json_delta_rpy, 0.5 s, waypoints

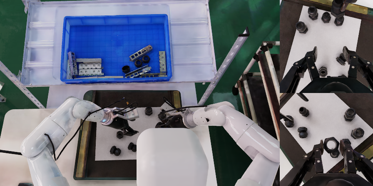R 452 -76 208, 17 46 -87, 76 -63 -18, 36. L 443 51 206, 10 -51 -85, -96 -26 4, 61. Camera 69 30 1441, 41 0 -91, 0 -100 0

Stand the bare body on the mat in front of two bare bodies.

{"right": {"position": {"x": -79.2, "y": -28.6, "z": -39.8}, "rotation": {"roll": -0.5, "pitch": -8.3, "yaw": 24.0}, "grip": 0.00}, "left": {"position": {"x": -58.5, "y": 73.6, "z": -29.2}, "rotation": {"roll": 20.2, "pitch": 4.2, "yaw": -26.2}, "grip": 0.65}}
